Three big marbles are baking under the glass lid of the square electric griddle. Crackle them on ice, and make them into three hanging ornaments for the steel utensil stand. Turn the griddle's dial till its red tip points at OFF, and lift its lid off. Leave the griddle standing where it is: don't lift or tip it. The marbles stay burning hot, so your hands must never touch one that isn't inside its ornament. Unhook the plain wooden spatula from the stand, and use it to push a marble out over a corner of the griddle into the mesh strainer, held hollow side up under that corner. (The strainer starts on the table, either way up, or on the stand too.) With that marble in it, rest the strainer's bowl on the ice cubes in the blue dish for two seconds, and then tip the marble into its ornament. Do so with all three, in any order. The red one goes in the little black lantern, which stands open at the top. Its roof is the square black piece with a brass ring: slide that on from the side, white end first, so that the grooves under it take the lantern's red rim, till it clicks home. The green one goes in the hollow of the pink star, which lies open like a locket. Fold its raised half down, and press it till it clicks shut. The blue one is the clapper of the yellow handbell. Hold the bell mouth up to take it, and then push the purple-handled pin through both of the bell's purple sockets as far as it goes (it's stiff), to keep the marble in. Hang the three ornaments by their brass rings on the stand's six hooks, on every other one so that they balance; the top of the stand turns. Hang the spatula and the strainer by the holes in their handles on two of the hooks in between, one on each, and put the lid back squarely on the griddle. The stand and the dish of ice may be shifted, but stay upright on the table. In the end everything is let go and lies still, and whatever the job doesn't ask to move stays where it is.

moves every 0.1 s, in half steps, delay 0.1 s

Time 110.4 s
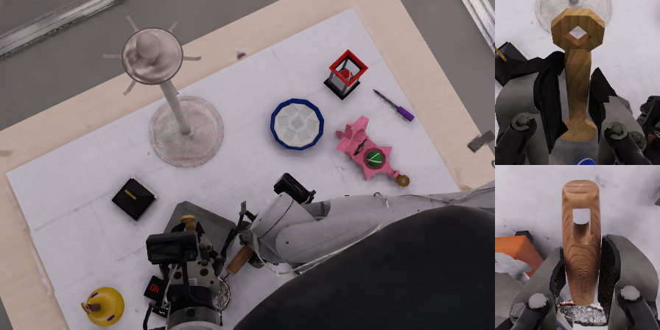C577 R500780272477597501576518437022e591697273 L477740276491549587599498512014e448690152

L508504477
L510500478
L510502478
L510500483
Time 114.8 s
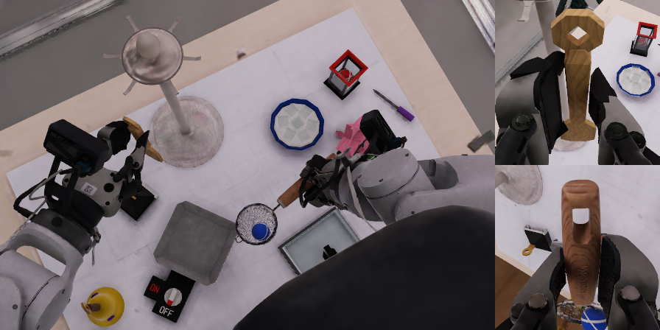C577 R524742300463589527558545432022e626676278 L463694307550526583586498449014e422679174

R516504554498510499490 L495492515
R520514560494512499490
R527516579495516497490
R518510551497510496490
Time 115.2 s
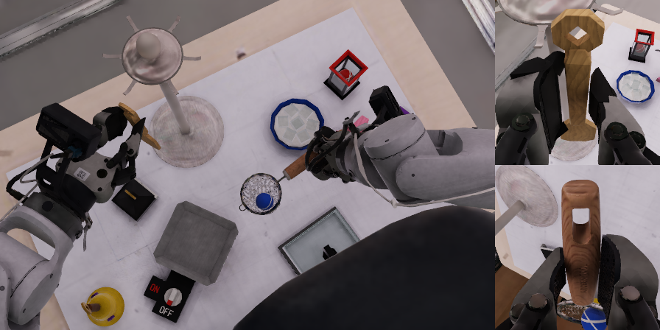C577 R528743312465590526553542426022e626674280 L462693308550525583586498448014e422679177

R519516544496510498490
R523528549494512499490
R532536564493516497490
R522524542495510496490
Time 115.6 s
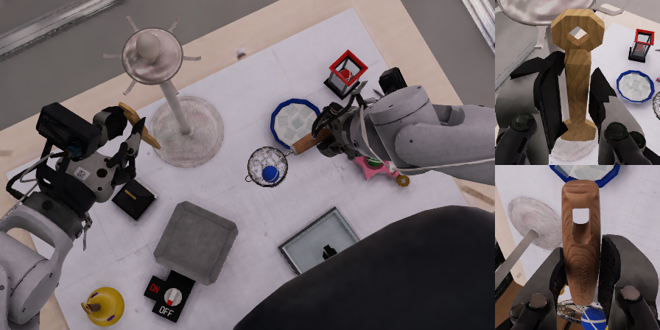C577 R532748321469592525548538421022e626674281 L462693308551526582585498448014e422679177

R520526536495510497490
R526538539490512498490
R538546551491516496490
R524528533495510497490
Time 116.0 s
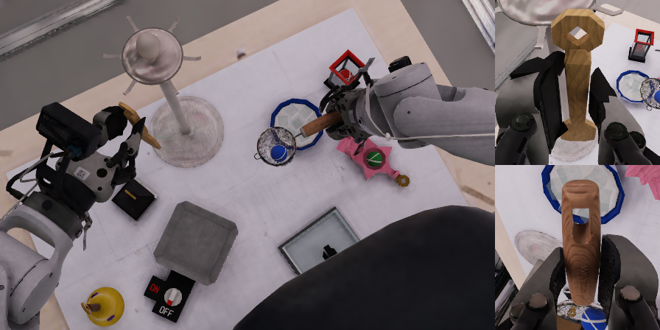C577 R538755329473593523542533415022e624675282 L462693308551526582585498448014e422679177

R523532526493510497490
R527542528491512496490
R533544533492514494490
R526536525493510497490
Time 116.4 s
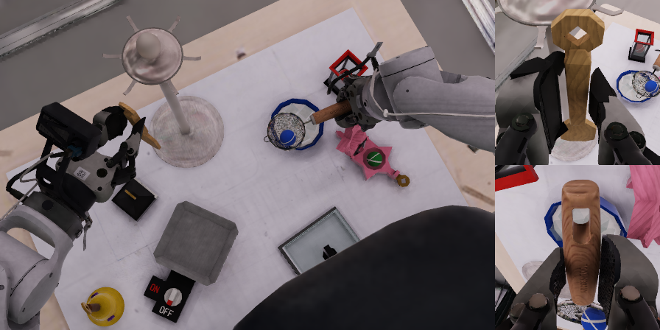C577 R543762335477595520536527411022e621676282 L462693308551526582585498448014e422679177

R516532517493508497490
R515528511493508497490
R510524507495508497490
R508520506496506498490
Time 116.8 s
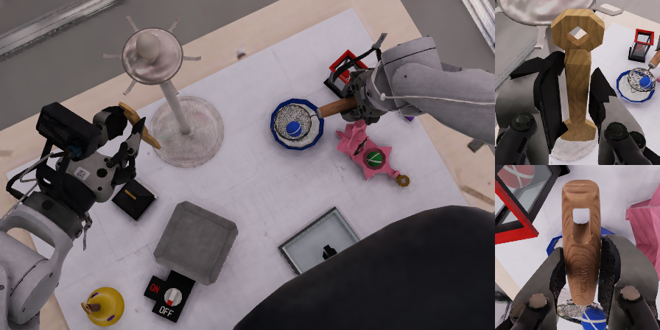C577 R547767338480597517531522408022e619677283 L462693308551526582585498448014e422679177

R505518503496506498490e490496511
R505516503496504498490e490494513
R508514506497504496490
R510512507497504496490
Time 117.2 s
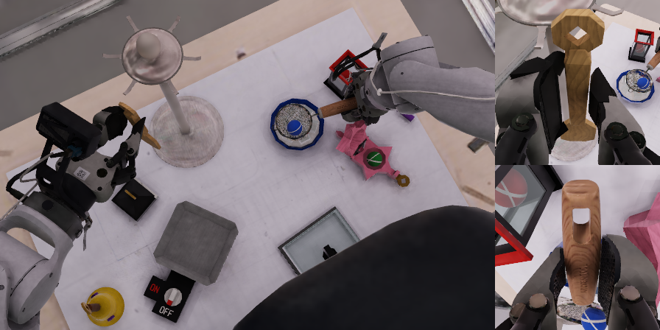C577 R548770339481597515528520406022e617678284 L462693308551526582585498448014e422679177

R505512503496504498490
R502508501
R500504500
hold
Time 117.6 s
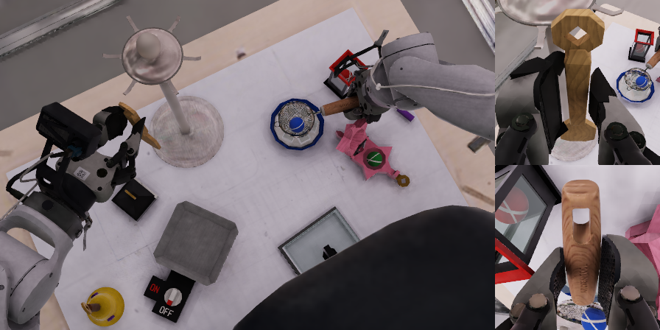C577 R549771339482597514527518405022e616678285 L462693308551526582585498448014e422679177

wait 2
R500504500
R500506500
R500508500
R501508498
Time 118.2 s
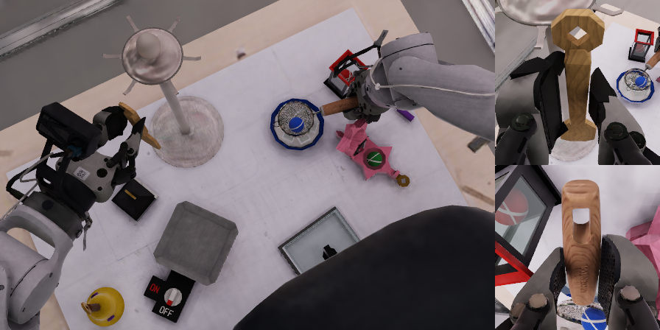C577 R549772339482597514526518405022e616678285 L462693308551526582585498448014e422679177

R501508498
R501508498
R501508498
R501508498e496494509
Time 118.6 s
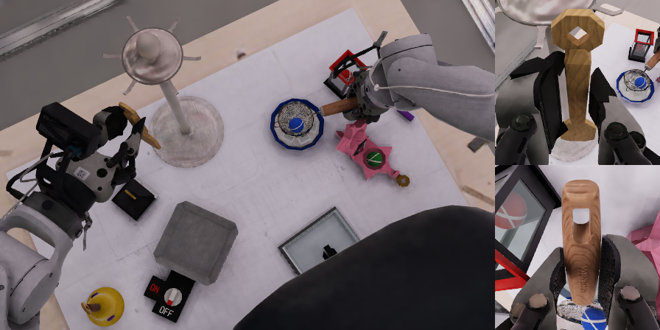C577 R549773339482597514527518405022e615678285 L462693308551526582585498448014e422679177

R501508498499498497490e495492511
R504506502
R504506502
R500500500
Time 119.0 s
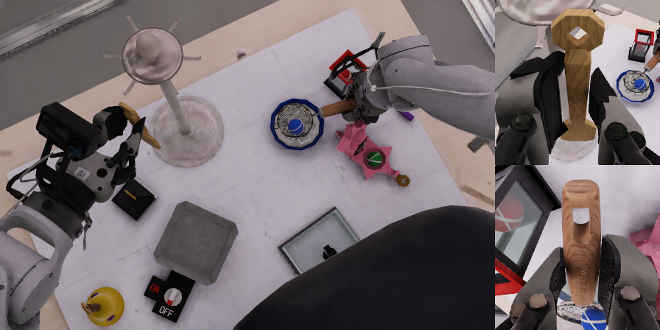C577 R548774339483598513527518405022e615678286 L462693308551526582585498448014e422679177

hold
hold
hold
R500502500
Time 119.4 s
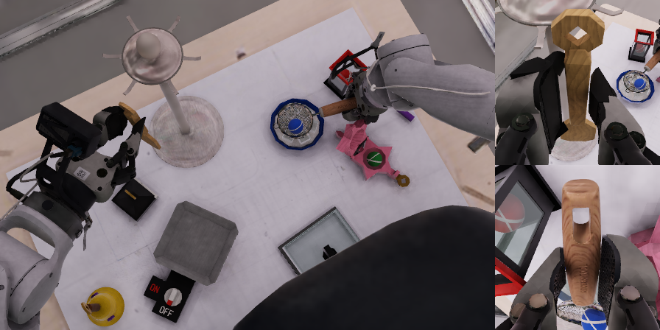C577 R548774339483598513527518405022e615678286 L462693308551526582585498448014e422679177

R500504500
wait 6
L488508503491500505490
L475516506482498509490
L470520512481498513490
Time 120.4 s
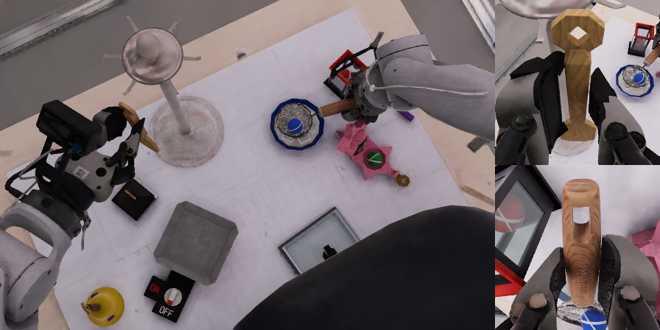C577 R548774339483598513528518406022e614678286 L460695309550533581586497448014e421678179

L471524515480498515490
L486520520489498508490
L505512522
L513514519504500497490
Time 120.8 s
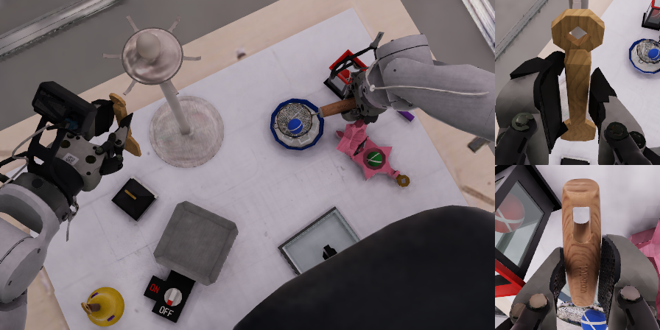C577 R548774339483598513528518406022e614678286 L457699312546542578586498449014e420678184

L511510519506500496490
L508508517509500495490
L509508513510500494490
L508508511510500494490
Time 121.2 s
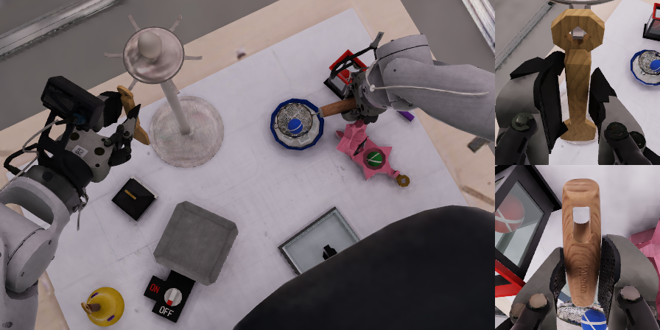C577 R548774339483598513528518406022e614678286 L459700316548536580586498449014e422680186

L508506511510500494490
L508504511511500492490
L508506511512500493490
L506506507506500496490
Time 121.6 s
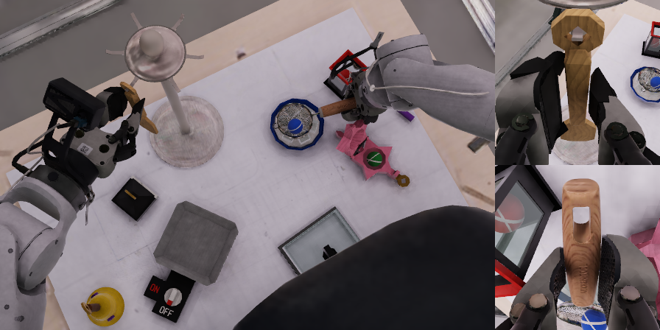C577 R548774339483598513528518406022e614678286 L460701318549527583586498449014e425682186

L504504502
hold
hold
hold
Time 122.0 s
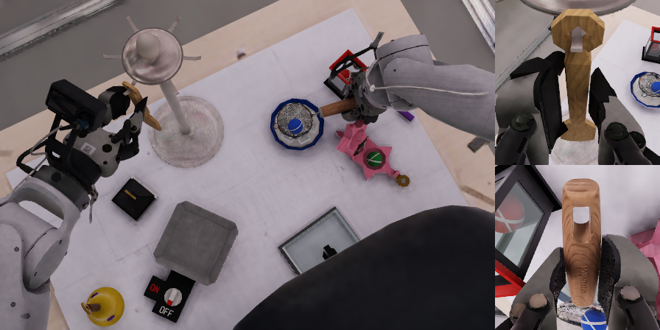C577 R548774339483598513528518406022e614678286 L461702318550526583586498449014e425683187

L500504500
L500508500
L498512499
L500512500
L501508498
L501504498
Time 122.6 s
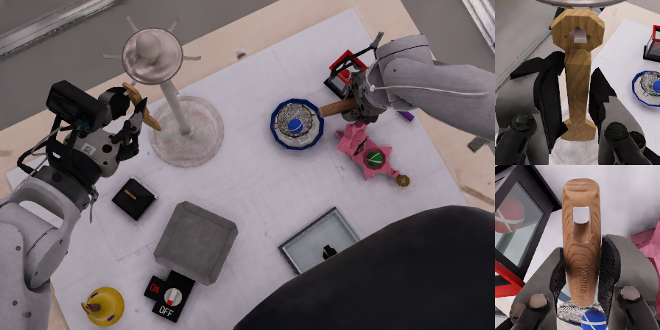C577 R548774339483598513528518406022e614678286 L461703319550526583586498449014e426683187

hold
hold
L501502498500500500514
L501502498500500500514
L500502500500500500511
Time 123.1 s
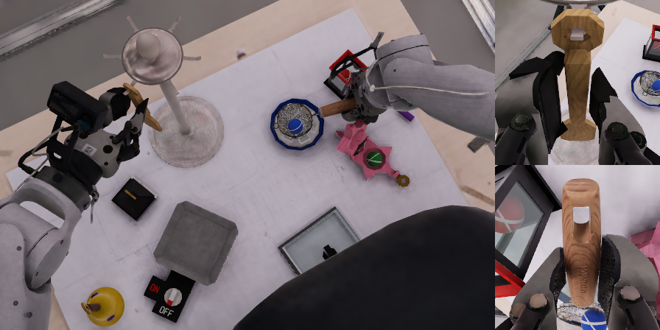C577 R548774339483598513528518406022e614678286 L461703318550526583586498449024e426683187

hold
hold
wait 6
L488500479
L478500458
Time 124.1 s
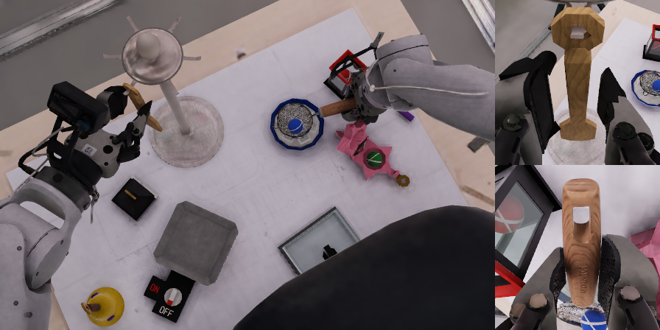C577 R548774339483598513528518406022e614678286 L461703317550526582586498449026e425683185

L465500448
L466500446
L463504443498500504500
L463510438498502510500
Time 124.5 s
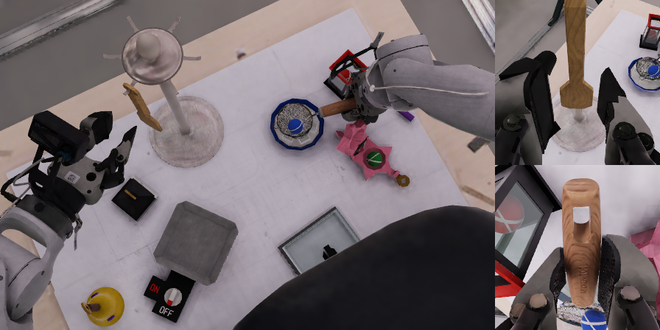C577 R548774339483598513528518406022e614678286 L454704306550527582586498448026e422679175

L463520438497506512514
L464532441494506513514
L463536443494506513509
L479520466497504507500
